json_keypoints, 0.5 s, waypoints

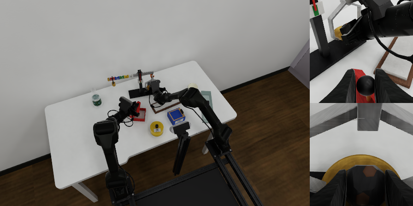R 561 -122 46, 87 -15 -48, -17 -98 0, 33. L 405 57 138, 51 -80 -31, -84 -54 0, 17. Camera -316 243 1181, 53 -23 -81, -40 -92 0
{"right": {"points": [456.7, -104.1, 102.9, 565.2, -96.2, 45.9, 556.0, -148.4, 45.7]}, "left": {"points": [344.1, 153.3, 176.0, 389.6, 47.2, 138.4, 421.1, 67.4, 138.3]}}

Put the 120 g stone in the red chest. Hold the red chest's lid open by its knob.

{"right": {"points": [456.6, -104.0, 102.9, 564.2, -101.5, 45.8, 556.9, -142.8, 45.6]}, "left": {"points": [352.7, 172.4, 179.6, 400.5, 67.5, 142.6, 427.8, 84.9, 142.8]}}
